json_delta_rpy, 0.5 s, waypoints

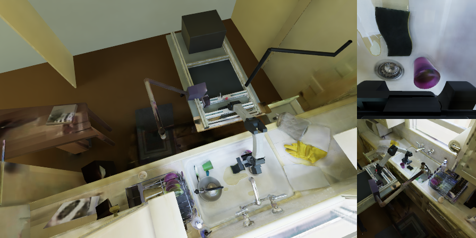R 434 25 -63, -13 21 -97, -99 0 13, 44. Camera 452 -618 1313, -36 12 -93, 31 95 0

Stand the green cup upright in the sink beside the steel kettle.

{"arm": {"position": {"x": -16.6, "y": -93.1, "z": 20.0}, "rotation": {"roll": -32.6, "pitch": -1.7, "yaw": 1.7}}}
